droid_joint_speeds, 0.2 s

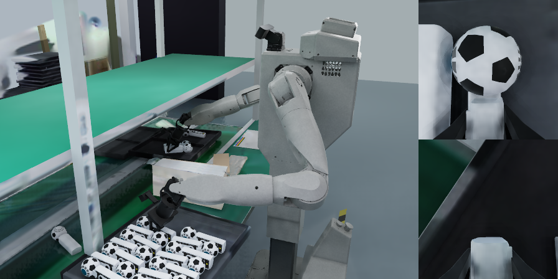R joints -54 -39 74 63 -57 -38 13, 762 -230 52, 45 30 -84, 56 -83 0, 30. L joints -38 44 36 -102 18 49 42, 367 627 118, 49 -9 -87, -17 -98 0, 29. Camera -271 1679 903, 35 -87 -34, -93 -37 0

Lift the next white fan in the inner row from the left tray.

[0.00, 0.00, 0.00, -0.01, 0.03, 0.01, 0.03, 0.46, 0.01, 0.00, 0.01, 0.01, 0.00, 0.01, 0.02, 1.00]
